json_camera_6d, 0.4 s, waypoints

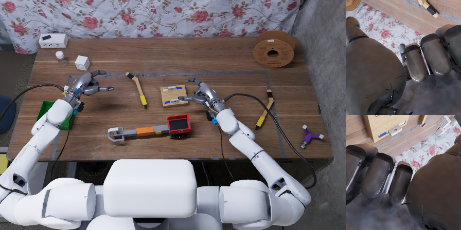R 54 -102 1334, -86 6 51, -31 72 -61, 94, tips -68 -109 234, -69 -223 234, -23 -145 131, -4 -146 130, 13 -153 123. L -279 -137 1304, 87 11 47, -28 -68 68, 82, tips -72 127 219, -75 225 217, -29 158 121, -10 158 117, 5 162 110. Camera 1252, 0 -50 -87
{"right": {"position": [0.054, -0.102, 1.334], "rotation": [0.410, 0.687, 0.599, -0.315, 0.724, -0.614], "gripper": 0.094, "thumb": [-0.068, -0.109, 0.234], "index": [-0.069, -0.223, 0.234], "middle": [-0.023, -0.145, 0.131], "ring": [-0.004, -0.146, 0.130], "little": [0.013, -0.153, 0.123]}, "left": {"position": [-0.279, -0.137, 1.304], "rotation": [-0.396, 0.723, 0.566, -0.279, -0.682, 0.676], "gripper": 0.082, "thumb": [-0.072, 0.127, 0.219], "index": [-0.075, 0.225, 0.217], "middle": [-0.029, 0.158, 0.121], "ring": [-0.010, 0.158, 0.117], "little": [0.005, 0.162, 0.110]}}

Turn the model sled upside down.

{"right": {"position": [0.004, -0.057, 1.319], "rotation": [0.725, 0.495, 0.479, -0.202, 0.818, -0.539], "gripper": 0.089, "thumb": [-0.067, -0.112, 0.235], "index": [-0.069, -0.221, 0.234], "middle": [-0.023, -0.145, 0.131], "ring": [-0.004, -0.146, 0.130], "little": [0.013, -0.153, 0.123]}, "left": {"position": [-0.304, -0.115, 1.277], "rotation": [-0.701, 0.554, 0.449, -0.226, -0.770, 0.596], "gripper": 0.075, "thumb": [-0.070, 0.131, 0.219], "index": [-0.073, 0.220, 0.218], "middle": [-0.029, 0.158, 0.121], "ring": [-0.010, 0.158, 0.117], "little": [0.005, 0.162, 0.110]}}
